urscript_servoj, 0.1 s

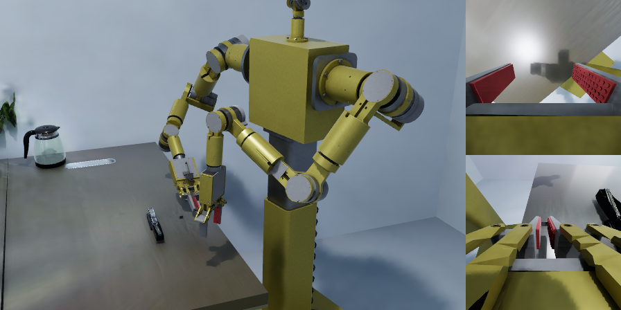R joints -109 39 -127 111 -89 31 -85, 276 -195 42, 16 81 -57, 98 -17 2, 11. L joints -120 -104 155 -94 -23 114 -17, 380 80 99, 4 -6 -100, -85 -53 0, 83. Torso joints 238. Base. Camera 1124 1329 872, -52 -78 -34, -83 55 0
servoj([-1.9111, 0.6863, -2.2080, 1.9379, -1.5506, 0.5382, -1.4829]) # right
rq_move(222) # right
servoj([-2.0951, -1.8218, 2.6980, -1.6464, -0.3999, 1.9936, -0.3002]) # left
rq_move(0) # left
set_torso([0.238])
set_base([0.000, 0.000, 0.0000])

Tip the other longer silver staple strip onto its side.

servoj([-2.0100, 0.7501, -2.0916, 1.8808, -1.3790, 0.6158, -1.7118]) # right
rq_move(240) # right
